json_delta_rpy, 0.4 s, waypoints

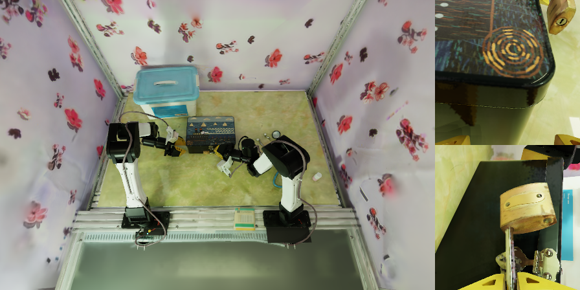R 313 -1 63, 37 89 -25, 11 23 97, 4. L 339 160 47, -5 -94 -34, -99 0 15, 41. Camera -165 -3 950, 50 -1 -87, -1 -100 0

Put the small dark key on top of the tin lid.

{"right": {"position": {"x": -10.2, "y": 7.7, "z": 2.1}, "rotation": {"roll": 0.4, "pitch": 0.0, "yaw": 2.2}, "grip": 0.00}, "left": {"position": {"x": -16.3, "y": -25.7, "z": 14.6}, "rotation": {"roll": -4.3, "pitch": 2.0, "yaw": -3.1}}}
